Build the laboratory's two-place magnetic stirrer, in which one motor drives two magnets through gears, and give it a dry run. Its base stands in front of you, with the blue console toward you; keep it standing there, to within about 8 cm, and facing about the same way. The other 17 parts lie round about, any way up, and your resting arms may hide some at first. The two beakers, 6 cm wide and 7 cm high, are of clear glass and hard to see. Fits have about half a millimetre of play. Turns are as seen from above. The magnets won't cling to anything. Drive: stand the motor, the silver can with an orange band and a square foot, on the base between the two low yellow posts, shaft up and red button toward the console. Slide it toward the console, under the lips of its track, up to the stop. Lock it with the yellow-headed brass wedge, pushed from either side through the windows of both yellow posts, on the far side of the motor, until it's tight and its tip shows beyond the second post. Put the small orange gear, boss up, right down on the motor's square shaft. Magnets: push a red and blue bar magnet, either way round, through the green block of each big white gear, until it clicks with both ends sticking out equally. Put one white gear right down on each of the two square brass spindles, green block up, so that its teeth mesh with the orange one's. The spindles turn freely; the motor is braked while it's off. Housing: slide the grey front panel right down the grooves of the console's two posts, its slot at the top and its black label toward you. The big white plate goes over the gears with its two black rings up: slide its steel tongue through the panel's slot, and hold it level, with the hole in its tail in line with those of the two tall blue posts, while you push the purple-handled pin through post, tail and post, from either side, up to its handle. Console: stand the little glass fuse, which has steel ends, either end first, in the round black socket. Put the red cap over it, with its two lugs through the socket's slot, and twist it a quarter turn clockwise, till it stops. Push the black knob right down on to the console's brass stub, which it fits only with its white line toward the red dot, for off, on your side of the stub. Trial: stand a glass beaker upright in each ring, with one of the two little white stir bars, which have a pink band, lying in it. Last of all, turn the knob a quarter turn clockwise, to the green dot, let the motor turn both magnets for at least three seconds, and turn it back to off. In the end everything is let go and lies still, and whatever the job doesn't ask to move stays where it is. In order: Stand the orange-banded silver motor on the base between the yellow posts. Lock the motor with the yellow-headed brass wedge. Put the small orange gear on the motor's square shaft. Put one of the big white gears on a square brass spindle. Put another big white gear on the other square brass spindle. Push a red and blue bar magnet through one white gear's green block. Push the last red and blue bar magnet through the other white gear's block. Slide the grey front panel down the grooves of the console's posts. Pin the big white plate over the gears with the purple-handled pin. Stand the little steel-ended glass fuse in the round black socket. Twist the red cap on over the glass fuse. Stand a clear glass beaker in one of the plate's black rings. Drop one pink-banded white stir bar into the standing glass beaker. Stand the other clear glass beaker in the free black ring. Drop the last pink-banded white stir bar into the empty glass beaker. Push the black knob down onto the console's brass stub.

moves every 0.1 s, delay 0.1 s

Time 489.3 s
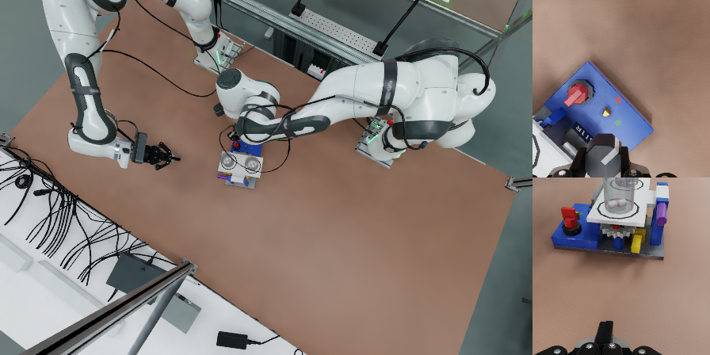C579 R402718315579562499498501400002e374617418 L478704336500600498581501559032e591600319

L491541501502502501490
L492542502
L493540502
L493537503
L493529503
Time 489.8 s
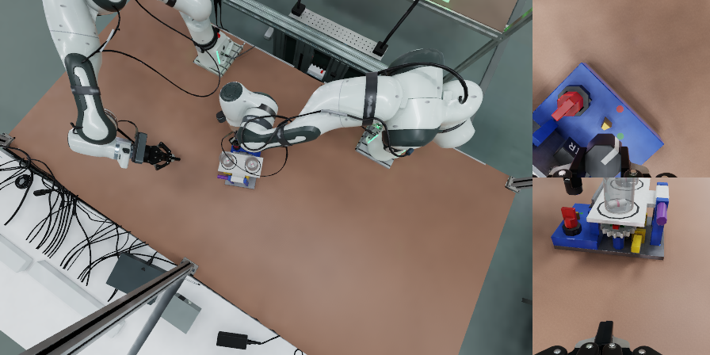C579 R402718315579562499498501400002e374617418 L478717336500600498582501558032e587605317

L494523502
L494517502
L494514501
L494513501
L494513502
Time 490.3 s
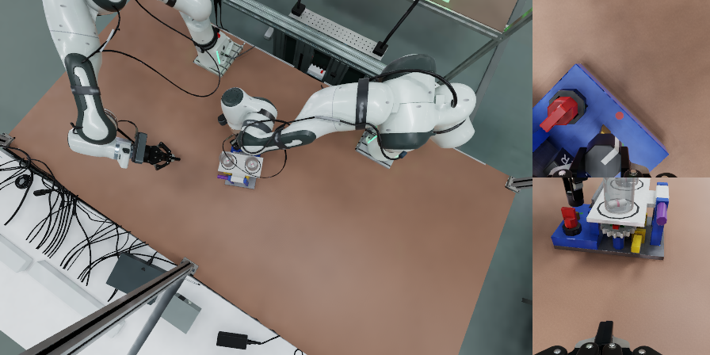C579 R402718315579562499498501400002e374617418 L478722336500600498582501557032e585608316

L494513502
L494512502
L494511502
L494510502
L494509502
